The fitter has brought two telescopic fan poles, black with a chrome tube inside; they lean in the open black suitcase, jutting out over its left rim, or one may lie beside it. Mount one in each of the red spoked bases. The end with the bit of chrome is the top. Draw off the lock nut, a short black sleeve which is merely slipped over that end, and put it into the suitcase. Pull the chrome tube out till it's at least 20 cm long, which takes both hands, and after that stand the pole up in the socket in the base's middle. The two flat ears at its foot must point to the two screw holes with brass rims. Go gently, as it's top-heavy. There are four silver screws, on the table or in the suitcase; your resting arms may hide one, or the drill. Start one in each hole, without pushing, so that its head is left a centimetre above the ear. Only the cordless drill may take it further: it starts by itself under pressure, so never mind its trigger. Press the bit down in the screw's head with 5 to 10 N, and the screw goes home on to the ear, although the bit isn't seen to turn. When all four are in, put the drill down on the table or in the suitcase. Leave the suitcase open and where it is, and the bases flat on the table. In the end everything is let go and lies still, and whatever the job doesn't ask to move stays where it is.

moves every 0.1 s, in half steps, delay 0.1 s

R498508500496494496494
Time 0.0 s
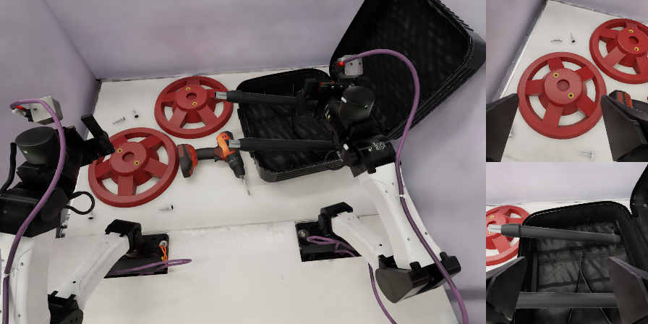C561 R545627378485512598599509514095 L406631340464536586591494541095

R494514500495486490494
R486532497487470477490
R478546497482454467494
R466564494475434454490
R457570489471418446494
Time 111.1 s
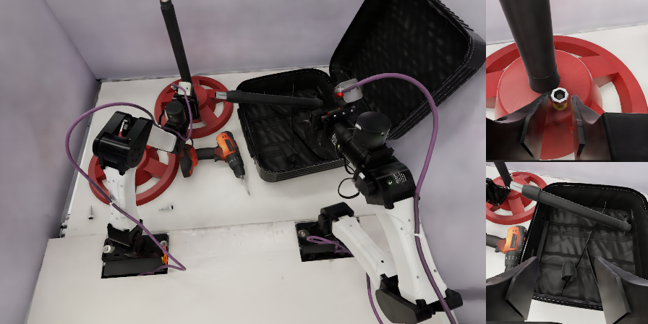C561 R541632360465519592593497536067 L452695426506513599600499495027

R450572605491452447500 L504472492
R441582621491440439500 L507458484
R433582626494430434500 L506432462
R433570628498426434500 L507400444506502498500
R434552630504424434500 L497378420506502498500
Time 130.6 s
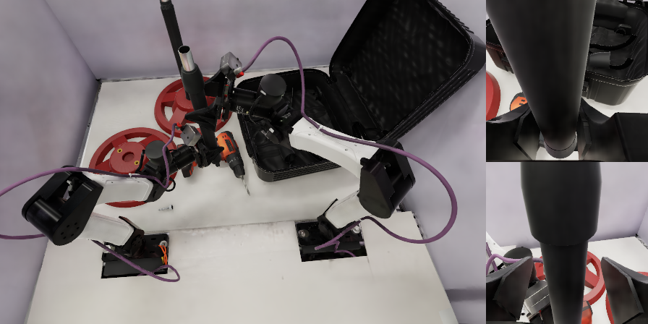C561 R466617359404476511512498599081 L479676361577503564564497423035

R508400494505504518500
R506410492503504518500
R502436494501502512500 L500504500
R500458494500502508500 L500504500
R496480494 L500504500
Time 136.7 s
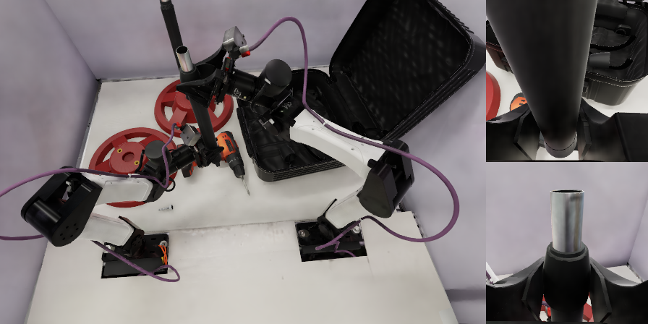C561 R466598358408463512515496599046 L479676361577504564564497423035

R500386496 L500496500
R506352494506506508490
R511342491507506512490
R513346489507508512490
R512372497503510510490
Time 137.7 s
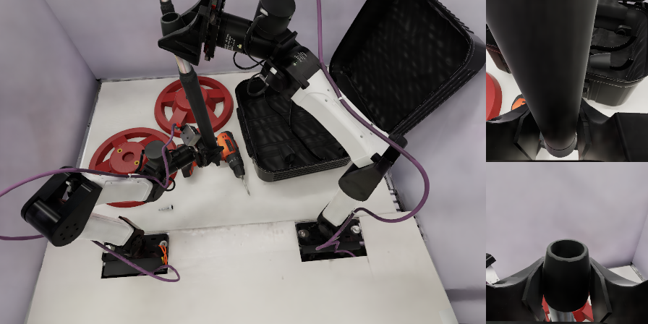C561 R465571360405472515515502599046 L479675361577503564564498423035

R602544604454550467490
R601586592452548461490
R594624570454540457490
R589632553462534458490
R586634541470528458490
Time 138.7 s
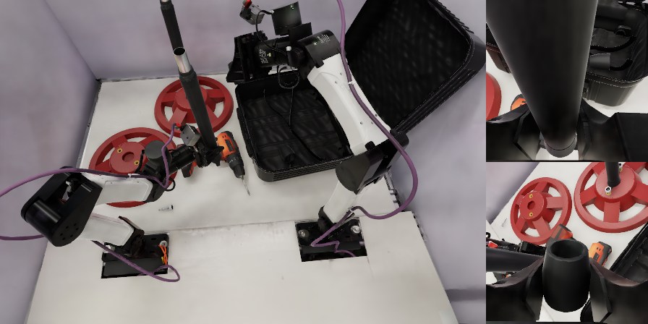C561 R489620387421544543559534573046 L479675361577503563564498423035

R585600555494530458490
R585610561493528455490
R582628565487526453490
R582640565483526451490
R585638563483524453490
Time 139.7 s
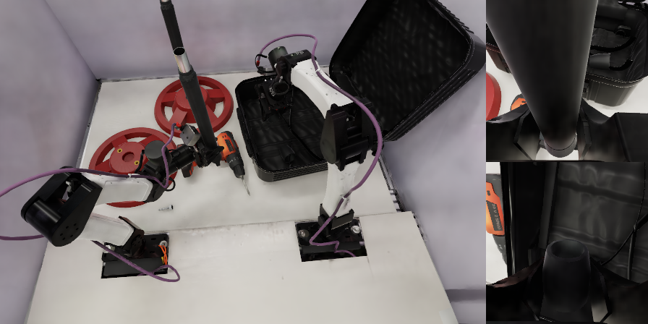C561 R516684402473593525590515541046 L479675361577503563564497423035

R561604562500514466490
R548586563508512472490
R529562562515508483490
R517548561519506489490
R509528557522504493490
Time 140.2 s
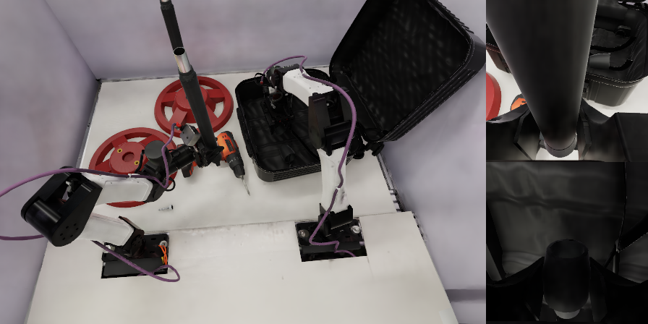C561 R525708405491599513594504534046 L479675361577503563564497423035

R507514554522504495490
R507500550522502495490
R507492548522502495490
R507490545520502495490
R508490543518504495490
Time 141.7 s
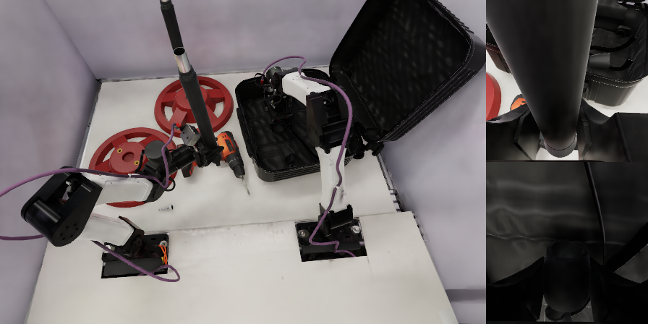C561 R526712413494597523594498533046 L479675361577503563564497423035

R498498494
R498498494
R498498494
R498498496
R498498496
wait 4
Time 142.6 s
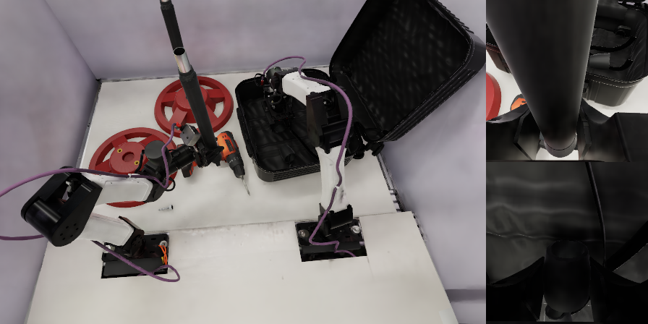C561 R526712412494597522594498533046 L479675361577503563564497423035

hold
R500498502502500500514 L500500498500498500490
R500498502502500500512 L500500496502494502490
R502488498502500500512 L502500492504488504490
R502476496 L501504490506480508490
R501450488 L499512488507470512490
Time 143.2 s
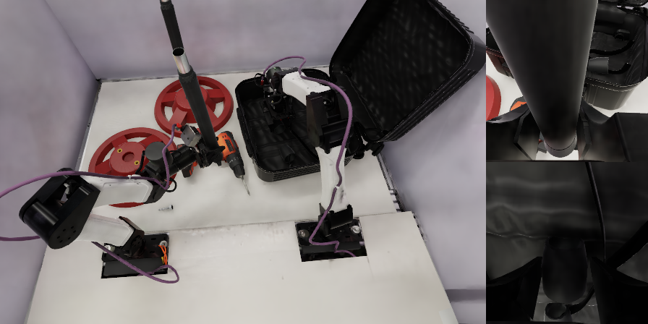C561 R526712412494597522594498533057 L480673360576500565565498424035

R501422482504500504500 L495522488507462516490
R494386466513498511500 L490526491509456521490
R489364451521496517500 L484528497509452523490
R474356422533490526500 L478524503509452521490
R462364400538484534500 L474522506509454521490
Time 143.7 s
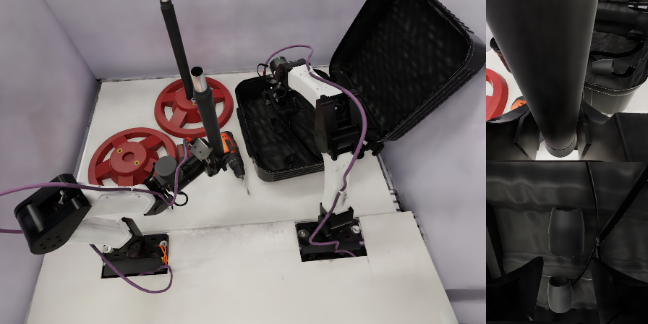C561 R527694409491595530594499533057 L485673354566499575575508434035

R446378387546480541500 L473520510507460516490
R434382394555476547500 L475520513505468514490
R429380406561476554500 L479520513503478510490
R429376412565478558500 L485518513502484508490
R429372418565480558500 L489514509500490506490
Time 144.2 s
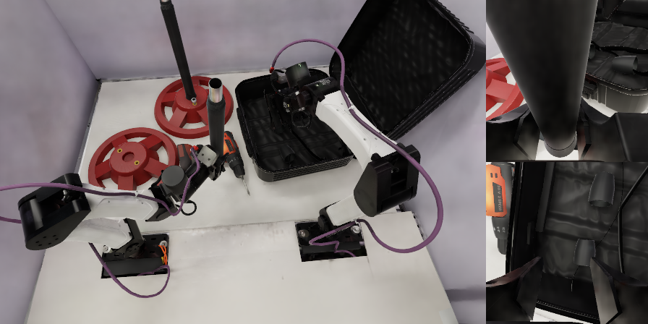C561 R522665383466576555589507545057 L483674354552499586585516449035

R429370418563482558500 L496514506500494504490
R429368416563482556500 L498514504
R433368416561484554500 L500512502
R437372416563486552500 L500510500
R440370420563488552500
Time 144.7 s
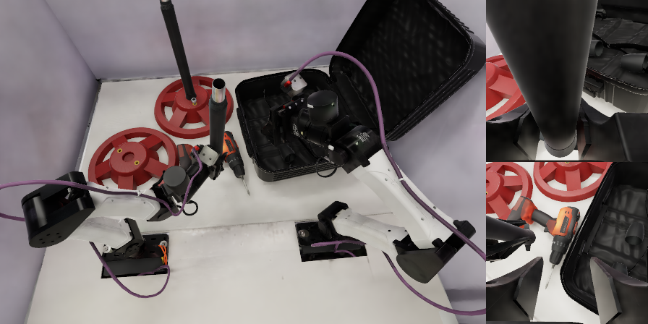C561 R512638358436532570576512564057 L483675355548500588586518452035

R442368427563492554500
R444358433565496558500
R441350451567504560500
R440340463568510564500
R447338483566518564500
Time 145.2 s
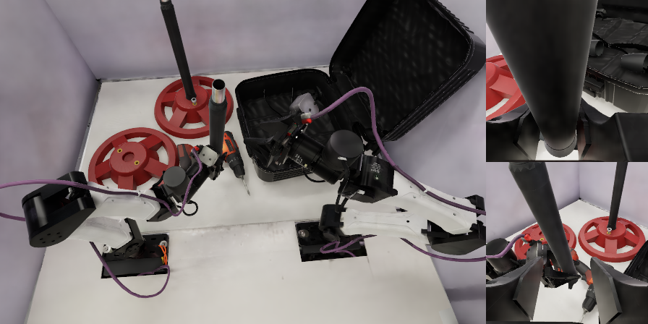C561 R503617336421489560560507580057 L482675355548500588586518453035

R450344493563520562500
R464376502551520551500
R480402501542516542500
R498434498526510532500
R508458492517504523500
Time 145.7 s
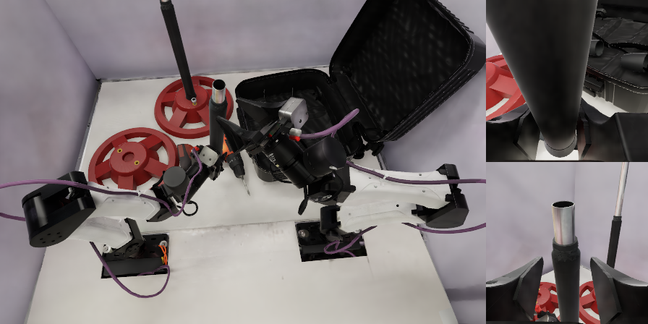C561 R493595332435447555566497575057 L482675355548500588586518453035

R508476492509500515500
R498494492506498506500
R492504492
R488506491
R488510493
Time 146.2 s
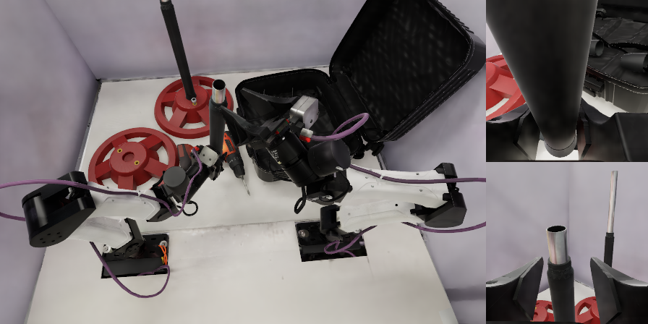C561 R496589332441439553568499574057 L482675355548500588586518452035

R486512493
R486512495
R490508497
R496502498
hold
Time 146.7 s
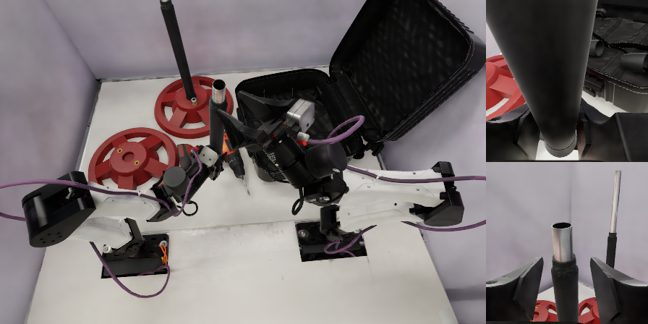C561 R494591331440439552567498574057 L482675355548500588586518452035

hold
hold
R496496504500502500495
R490492507502502500495
R477480515502502498487
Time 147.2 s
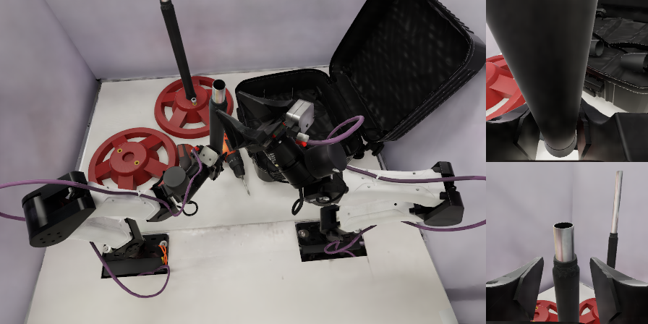C561 R494591331440439552566498575055 L482675355548500588586518452035

R469466522504502498491
R468450528504502502494
R468446530
R479456525
R485462517
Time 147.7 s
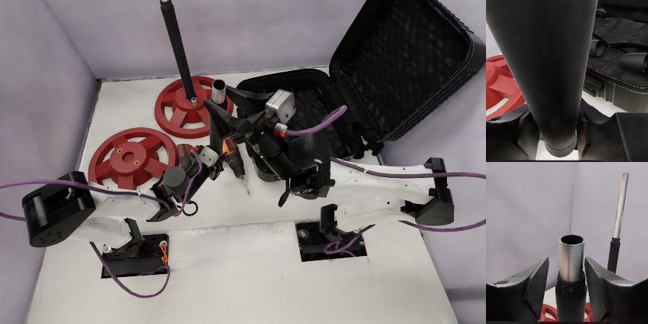C561 R486588334438440551567493574044 L482675355548500588586518452035

R495474512
R500480508
R504484508
R506484508
R506482508
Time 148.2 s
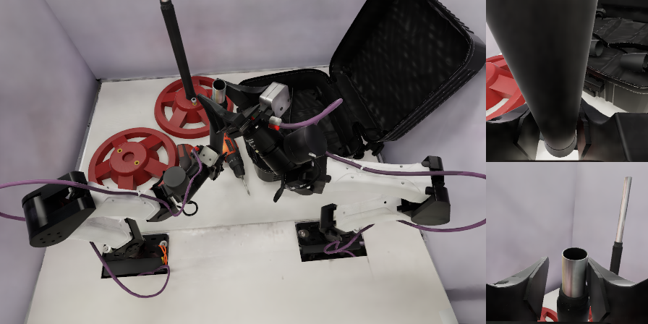C561 R484586335438439550566493575044 L482675355548500587586518452035

R506482508
R506484508
R504492506
hold
R498504502
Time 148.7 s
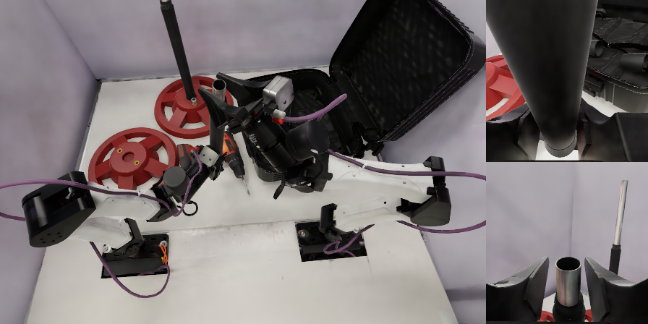C561 R485583336439439551567495574044 L482675355548500587586518452035

hold
R500500500500502498460
R500500500502502500460
R502500500502502500468
R502500498502500500477
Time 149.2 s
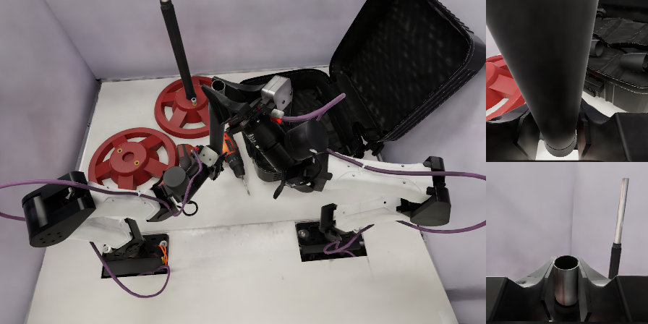C561 R485584336439439551567495574023 L482675355548500587586518452035

R502500498500500500477
R500500498500500500477
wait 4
R504492500
R504484498
R506466494
R510448493
R517424487
R525402483502502506490 L500506500
R535382480503504510490 L500510500498500506490
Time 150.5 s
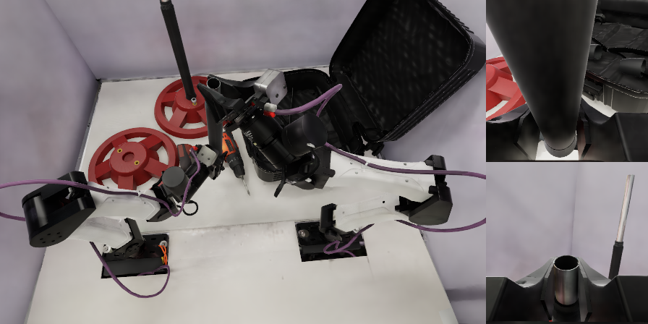C561 R482582336436443551566493575023 L483674355548498587587516452035

R547362479505504516490 L498518500495500510490
R557350477507504522490 L498526502495500514490
R559372481507504524490 L498528502495500514490
R561372481507504524490 L498530502495500514490
R561370479509504525490 L496528502495500514490
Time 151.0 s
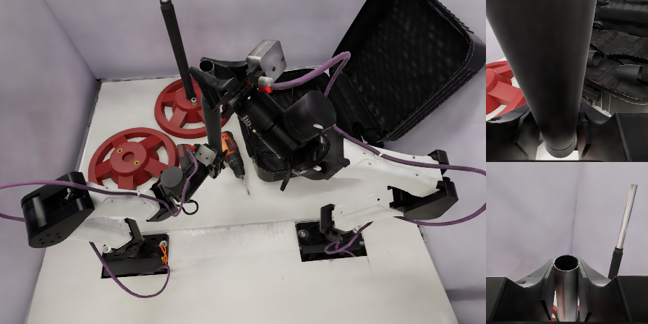C561 R481570334432448552565490575023 L483672354549495587587514452035

R560354475509502525490 L496526502495498512490
R562348475509502525490 L496524502495498512490
R562350475509502525490 L496524502495498512490
R560362475509502523490 L494522502497498510490
R555376477509500521490 L494518502497498510490
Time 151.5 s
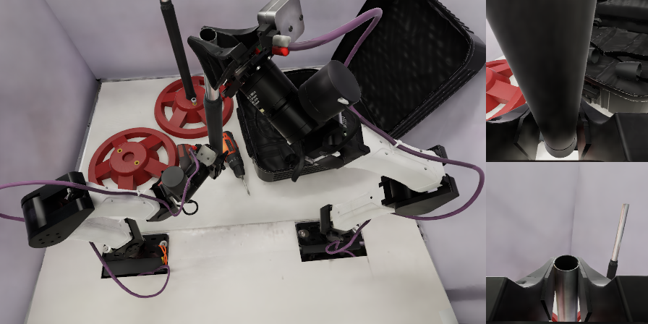C561 R484554331434447553567491574023 L483673354550497587586515451035

R549398481507500518490 L496516502498498508490
R545414483507500518490 L496514502500498508490
R539434484507500518490 L496508502
R535446486509500517490 L498506500
R533452488509498517490 L498506500
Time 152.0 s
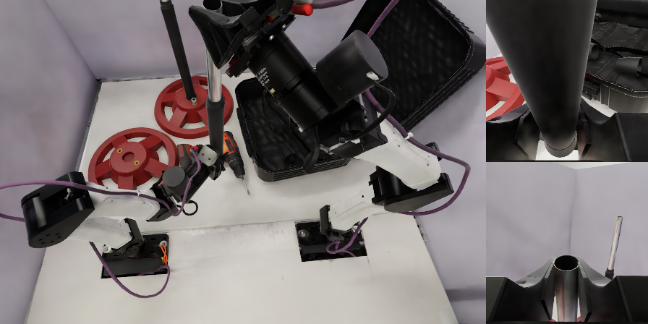C561 R487544330435446554567492573023 L483674354550499587586516451035

R533452488509498517490 L498506500
R533452488509498517490 L496506502
R533452488509498517490 L496504502
R531456488507498516490 L498504500
R527462490507498514490
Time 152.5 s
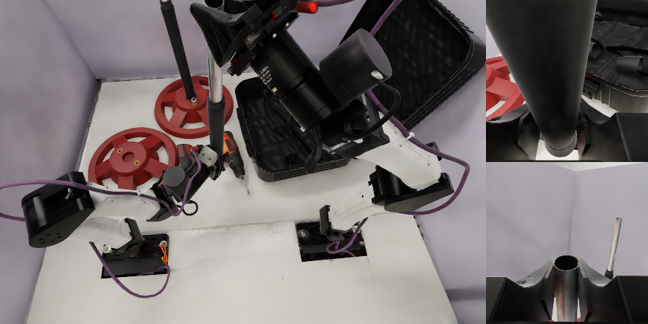C561 R488542329436445553567493573023 L483674354550499587585516451035

R520470493505498512490
R516476495503498512490
R514480497503498510490
R512486497502498508490
R508492498
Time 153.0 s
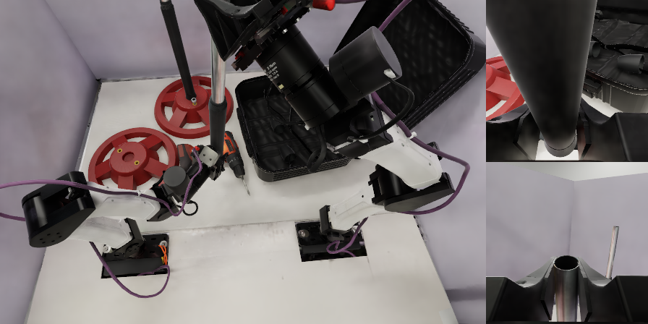C561 R490539328438441551568493573023 L483675354550500587585518451035

R506496500
R504500500
hold
hold
R500504502
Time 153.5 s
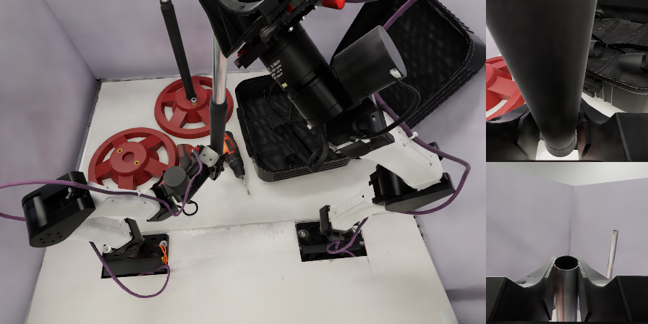C561 R491538328439439550568493573023 L483675354549500587585518451035

R498506502
R496506502 L500496500
R496506502 L500496500
R496506502 L500496500
R496506502 L502496500
R494506502 L500494500
R494506502 L502496500
R496506502498500498532 L502496500
R494506500498500498532 L502496498
R494506500498500498530 L502496498
R482522503499502488500 L510464501501502480490
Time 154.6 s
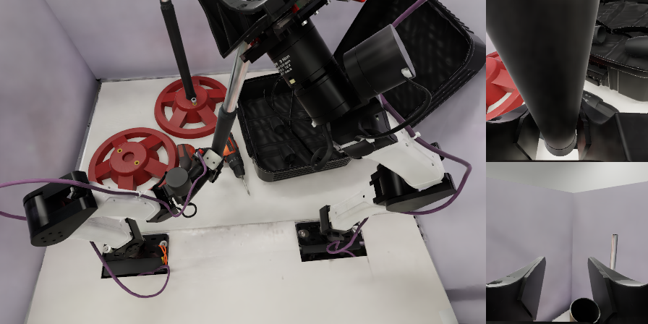C561 R495534327443435550567499574053 L481681354548507587584526452035

R462536506499502480500 L516438505506502470490
R450544505499504476500 L516434505508502468490
R454542505499504476500 L520428503508502464490
R470544498499502478500 L520424505510502465490
R482548493499502480500 L520424505510502465490
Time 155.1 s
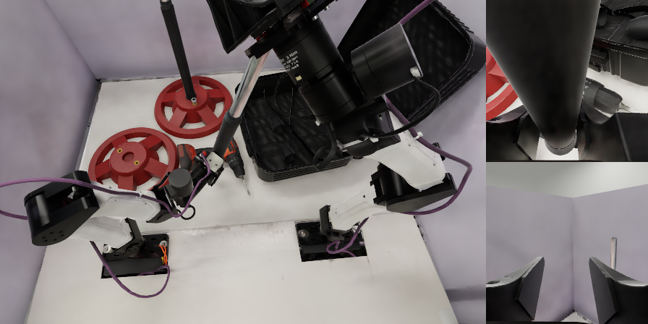C561 R496533327445434550567501575054 L480685354548512587582529451035

R503566482497504480500 L518424507512502467490
R522582473497504482500 L518424505512502467490
R547602485489508479506 L510424509512500465490
R568614506483516481506 L497428510510498465490
R578628539473524478506 L473442516510498471490
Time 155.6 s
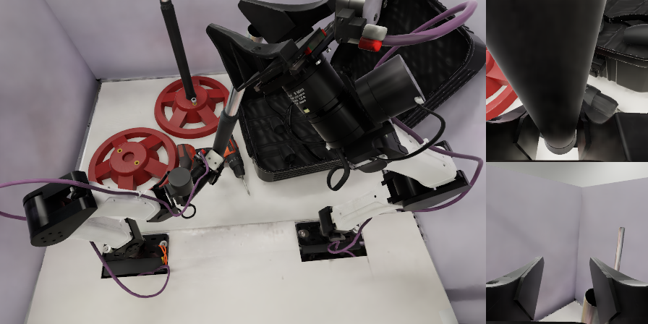C561 R498545322437439548564494577058 L482681354549508587584523451035

R579638557467528476500 L449474519505496484490
R584638571463530478500 L421520523494494498490
R584646575459528478500 L407558523487496509490
R582656579459530476505 L401586516481498515490
R574662572459528476505 L403606512475500521490
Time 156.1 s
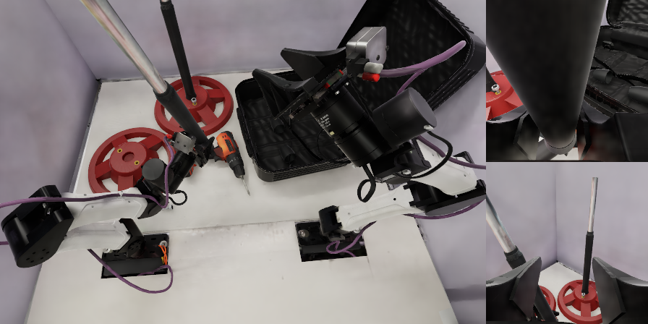C561 R512568332438457566574497567062 L471662361543486589590503457035

R566668568457526476505 L411616509469504522490
R557672561457522474500 L415622509467506522490
R557670553457518476500 L415626507463506520490
R557668545455516477500 L420630505459508518490
R558664535455512481500 L422630504457508516490
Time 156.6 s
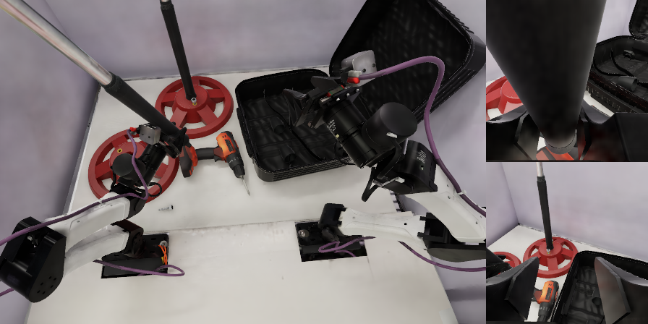C561 R527596349454483587588498547067 L450660367537483591592498462035

R558660529457510483500 L424626502455510511490
R553644519461506486500 L426622498454508507490
R544626509467502490500 L426616496454508503490
R522588499478496495500 L426606496454508501490
R510562495486492497500 L424594498456506497490
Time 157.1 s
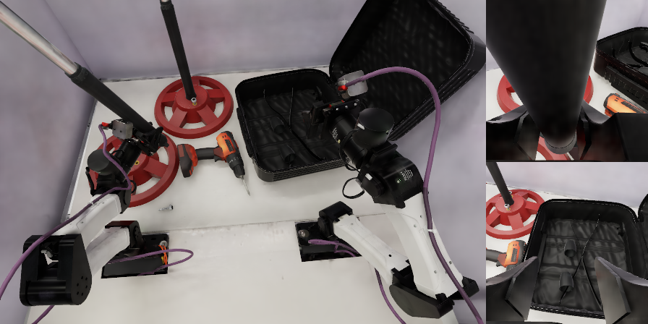C561 R541625359470512595595497531067 L431663370534490593593494465035

R500528492496492500500 L422584502458504496490
R498506494502492500500 L422576502458502492490
R498496496506494498500 L420576501461502490490
R498494498506496498500 L418574501461500488490
R502494500506500498500 L422580500463498486490
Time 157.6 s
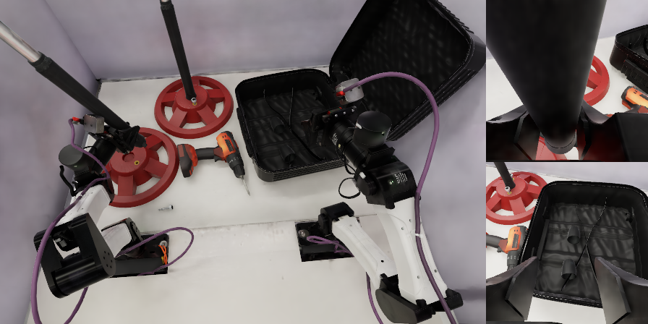C561 R542631359466519592594500535067 L412663371531497595594488469035

R504494500508500498500 L428582500465498484490
R504494500506502498500 L446592497467500484490
R504492502506502498500 L460596498471500484490
R502488504 L478598495475500489490
R502488506 L490594495480500493490
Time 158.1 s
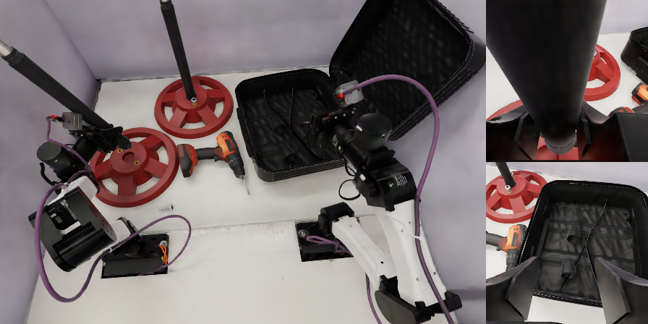C561 R542632358465518592594499535067 L399666372528504596594479473035

R502490504 L498584494484500497490
R502492504 L500582492484500497490
R500496502 L503582490482498495490
L503582488482498495490
L503584488480498493490
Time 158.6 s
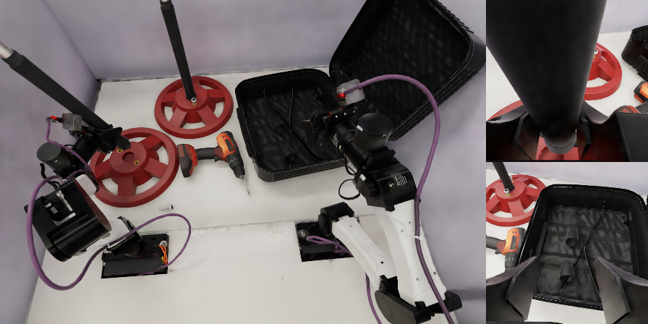C561 R542631359466516593594498534067 L398667373530502595594480471035

L503586486478498491490
L503588486476496491490
L503590486475496489490
L503584488476496491490
L500562492482496493490
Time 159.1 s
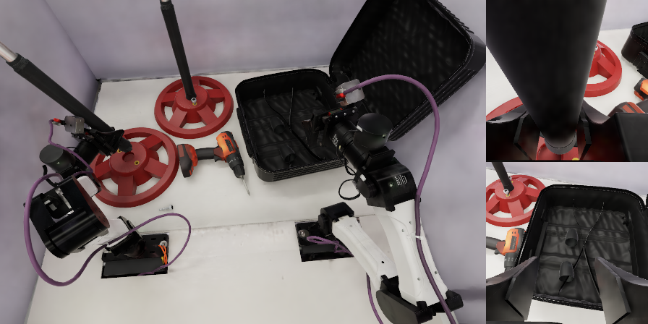C561 R542631359467516593594498534067 L399671372530505595593478471035

L498534494490496497490
L496510498
L496498500
L498492502
L500492502
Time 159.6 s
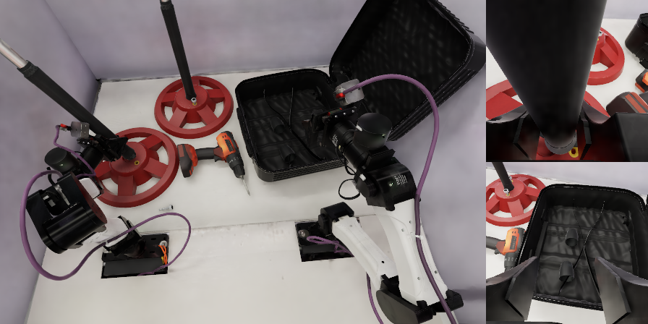C561 R542631359467516593594498534067 L398678371528511595593473475035

L502492500
L502492500
L502492500
L502492500
L502492500
L502492500
L502494500
L502494500
hold
